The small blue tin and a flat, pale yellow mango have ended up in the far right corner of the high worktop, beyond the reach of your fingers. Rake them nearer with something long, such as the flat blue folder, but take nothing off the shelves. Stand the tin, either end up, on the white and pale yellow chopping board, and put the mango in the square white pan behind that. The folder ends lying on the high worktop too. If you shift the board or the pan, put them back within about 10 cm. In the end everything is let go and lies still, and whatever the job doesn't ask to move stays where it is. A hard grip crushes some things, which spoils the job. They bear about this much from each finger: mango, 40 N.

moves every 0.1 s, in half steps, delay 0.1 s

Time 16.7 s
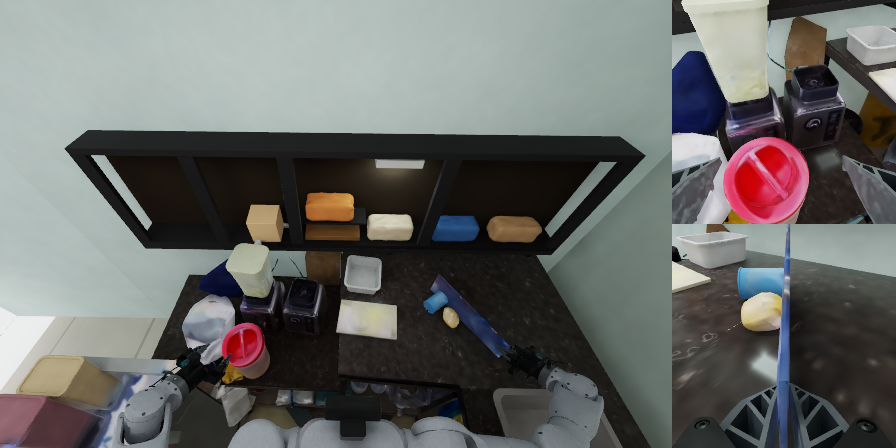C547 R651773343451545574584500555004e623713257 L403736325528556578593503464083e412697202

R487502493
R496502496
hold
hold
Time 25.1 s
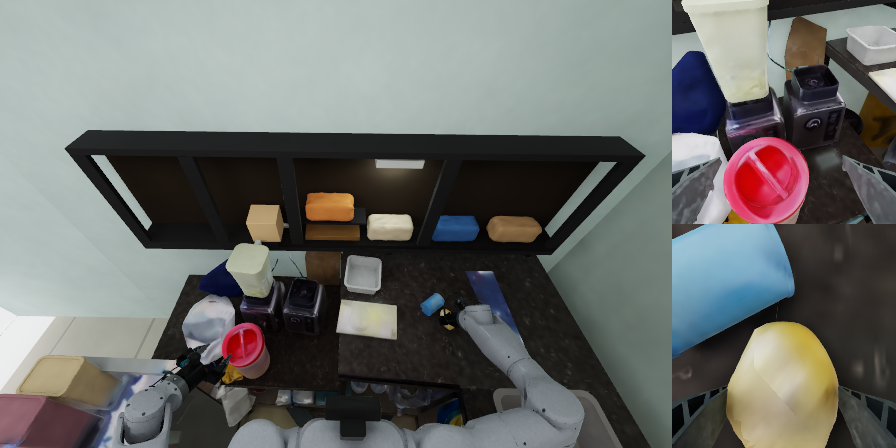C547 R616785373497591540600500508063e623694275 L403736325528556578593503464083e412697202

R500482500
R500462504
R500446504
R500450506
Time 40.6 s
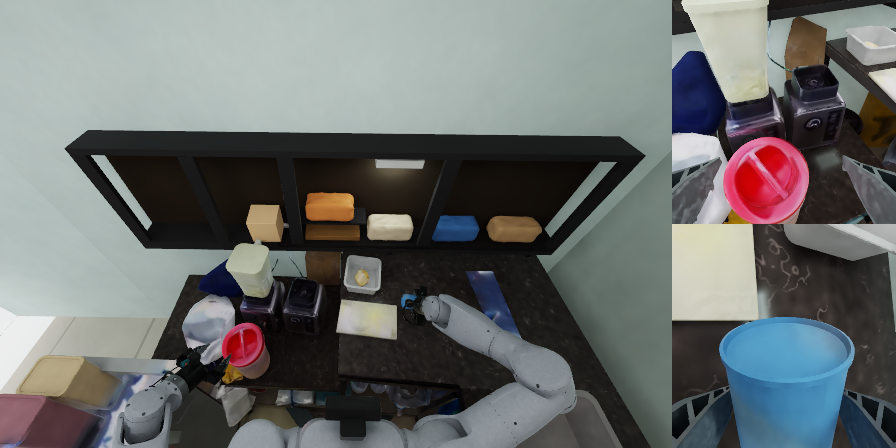C547 R575767383488581558522445581059e615675288 L403736325528556578593503464083e412697202

R429498481520530555490
R429502481516528557490
R426506479512524559490
R424510479512518561490
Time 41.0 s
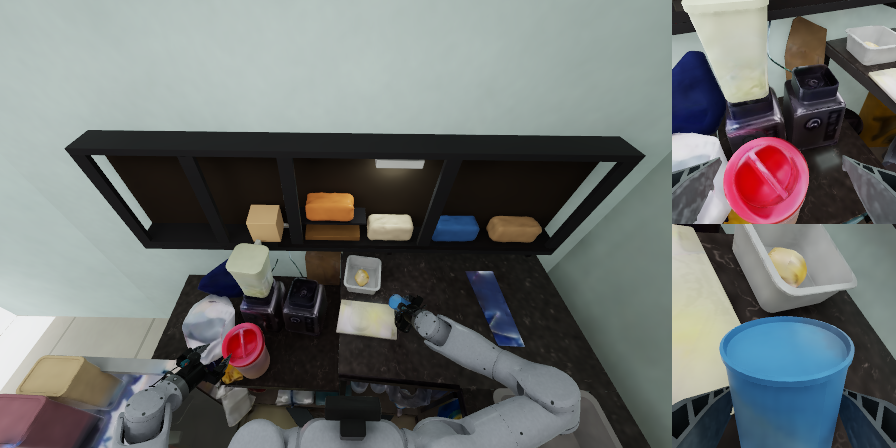C547 R561765381474563573560452564059e620685282 L403736325528556578593503464083e412697202

R422512479510514563490
R422516477508514566490
R428516477508510560490
R434518476505508552490
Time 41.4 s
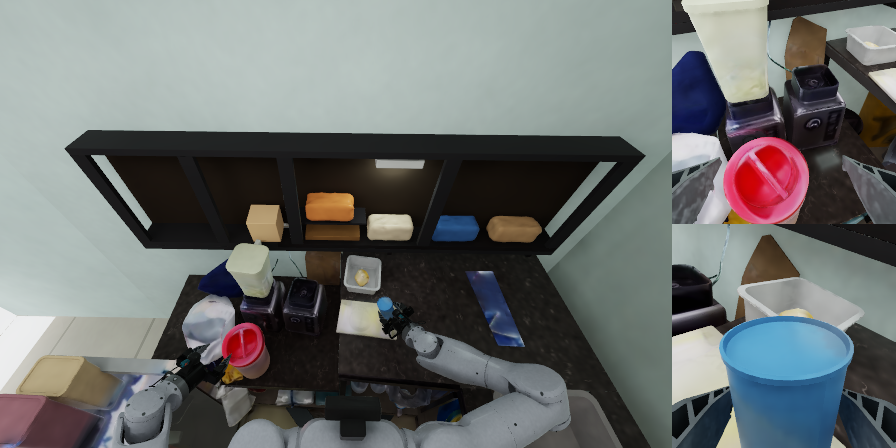C547 R545766378458539582583481552059e620692285 L403736325528556578593503464083e412697202

R455514485504506534490
R467512490501502520490
R486504497501502510490
R494498500e500512498
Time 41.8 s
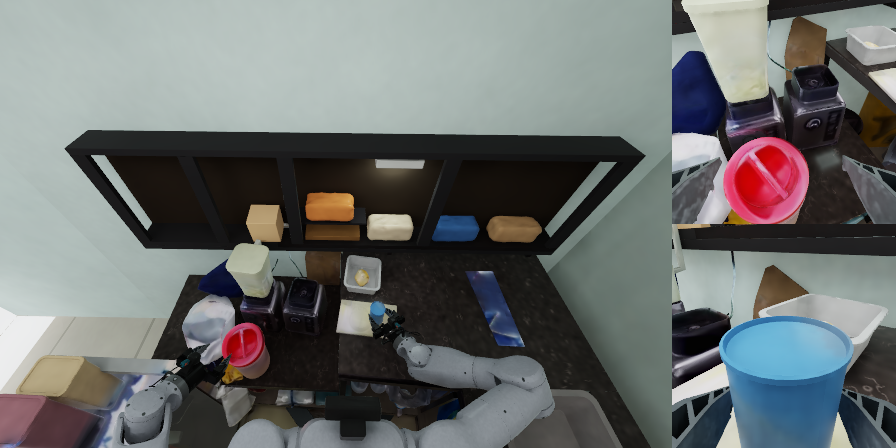C547 R537768375454528584587499548059e617698291 L403736325528556578593503464083e412697202

R498494502e504508494
R500496500
hold
R500494500
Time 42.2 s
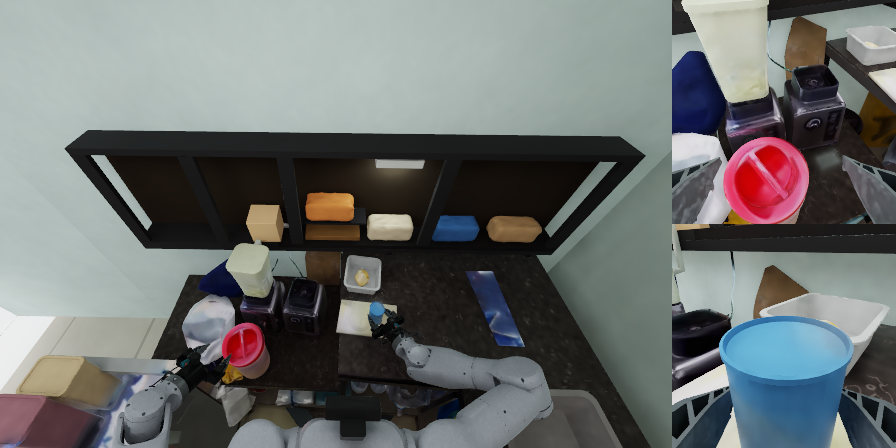C547 R536768375454528584588500548059e617699291 L403736325528556578593503464083e412697202

R500496502
hold
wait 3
R500514500
R500526500
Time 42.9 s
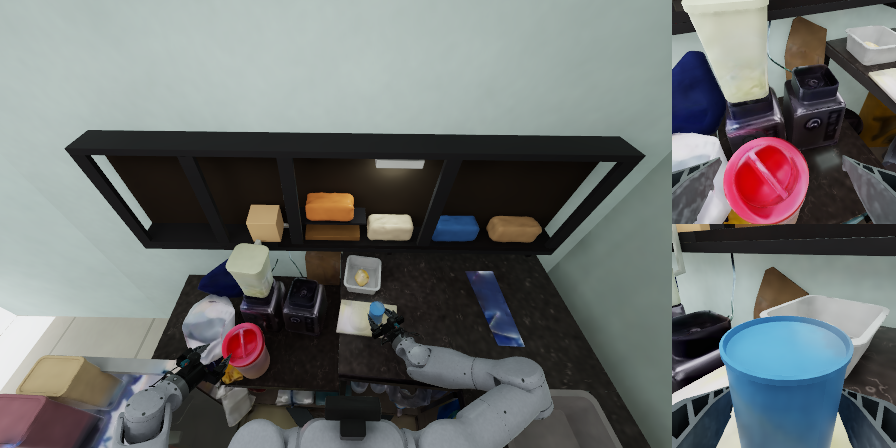C547 R537768375454527585588500548059e617699291 L403736325528556578593503464083e412697202

R500532498
R500530496
R500518496500500500524
R498510498500500500524
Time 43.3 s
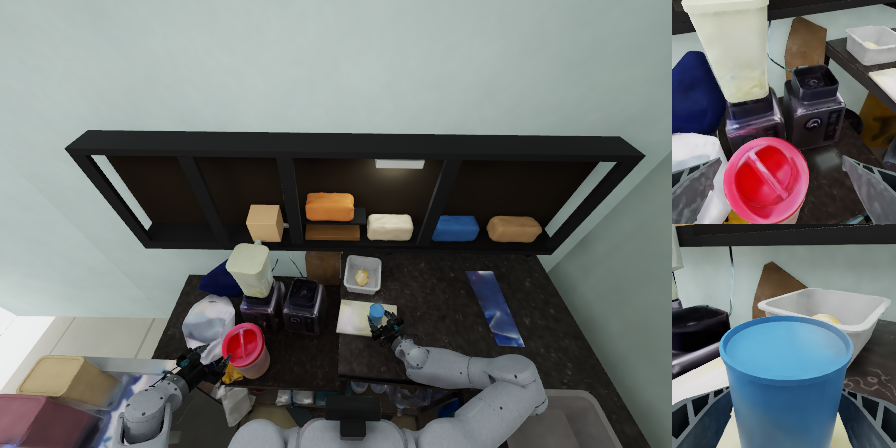C547 R537773375454526585588500548061e615701293 L403736325528556578593503464083e412697202

R498504498500500500520
R500506498
R502506498
R502506498
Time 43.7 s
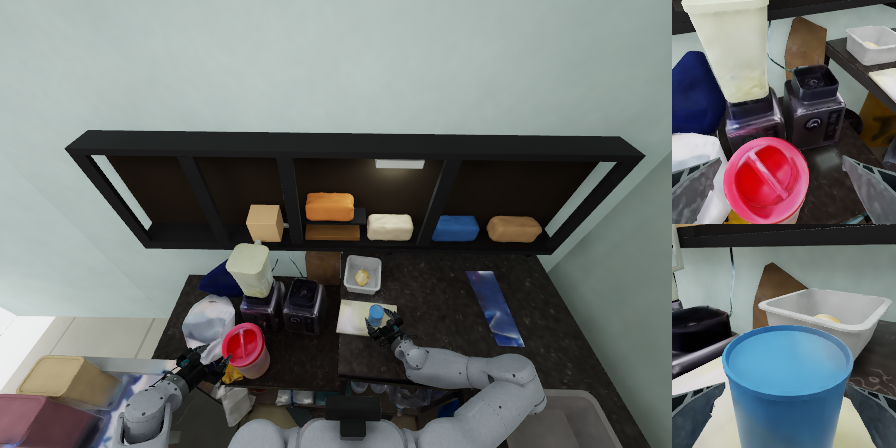C547 R536773375454525585588500548082e615701293 L403736325528556578593503464083e412697202

R500504498
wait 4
R507496489
R513488477
R529474454
R540462437
R546448435
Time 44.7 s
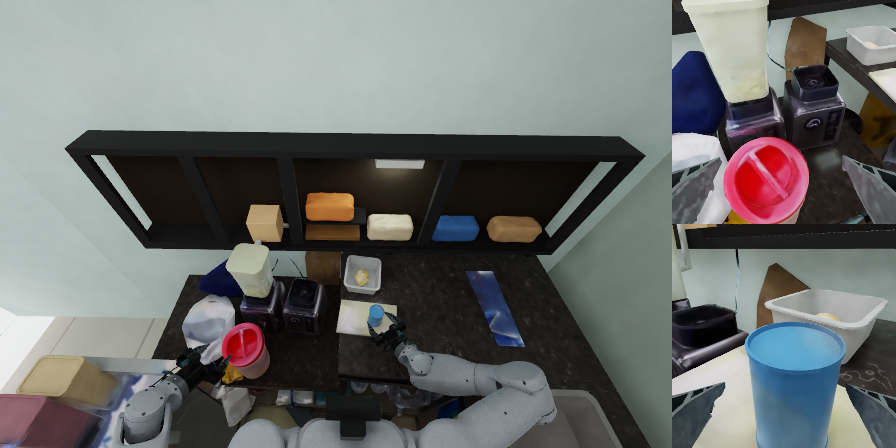C547 R539770368453526584587500549082e619700286 L403736325528556578593503464083e412697202

R544436439
R534444462
R527458480
R513476491
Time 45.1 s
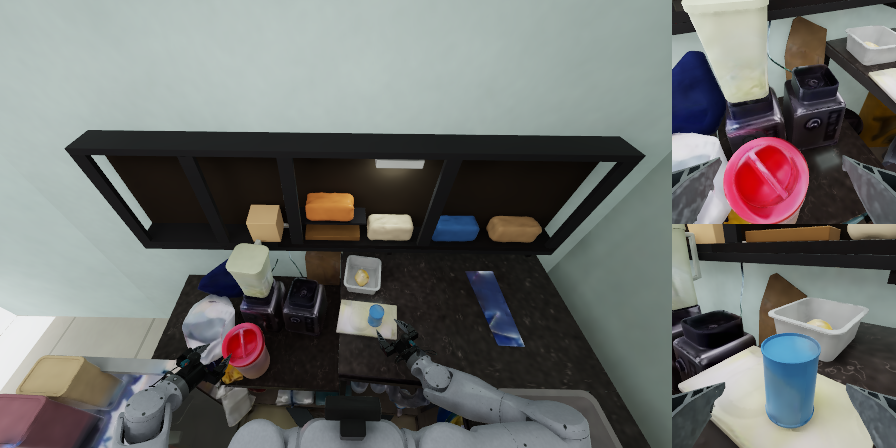C547 R545761357453527584587500548082e625697265 L403736325528556578593503464083e412697202

R506488500
R500494502
R500496502
R500496502
R500496502
R500496502
hold
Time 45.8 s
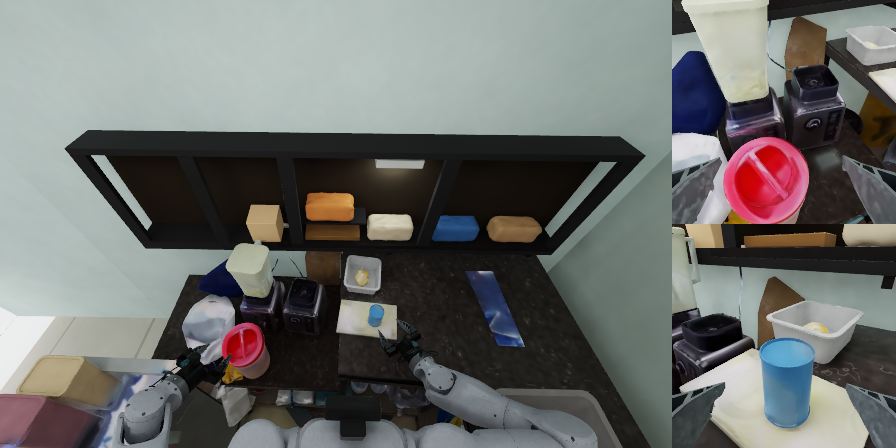C547 R547759356454526585588500548082e626698261 L403736325528556578593503464083e412697202

hold
hold
hold
hold
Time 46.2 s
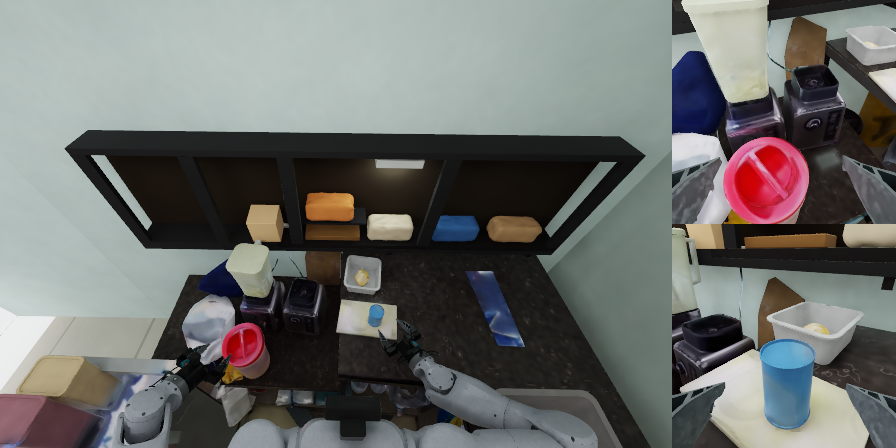C547 R547759356454526585588500548082e626698261 L403736325528556578593503464083e412697202

hold
hold
hold
hold
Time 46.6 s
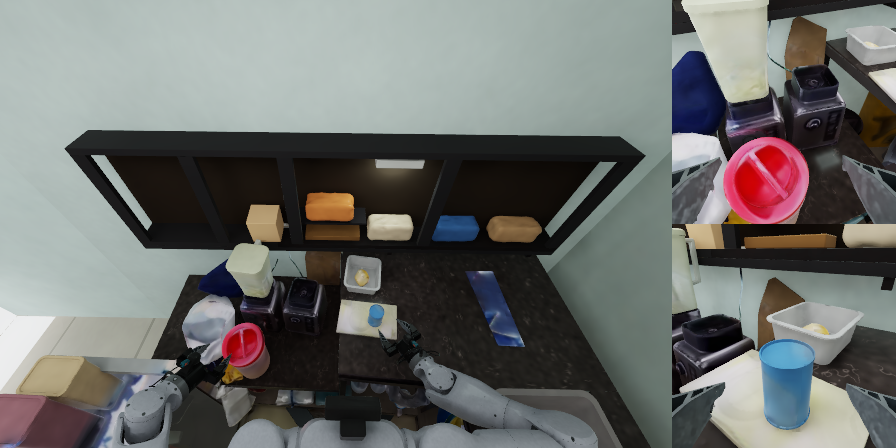C547 R547759356454526585588500548082e626698260 L403736325528556578593503464083e412697202

hold
hold
hold
hold
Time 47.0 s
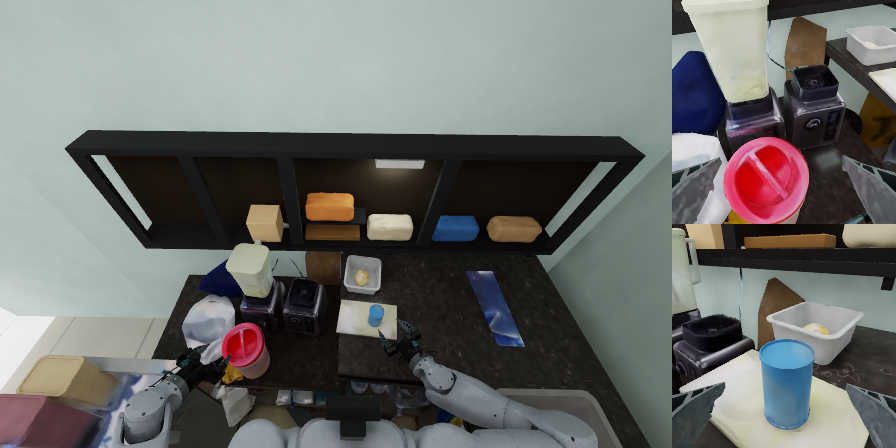C547 R547759356454526585588500548082e626698260 L403736325528556578593503464083e412697202

done
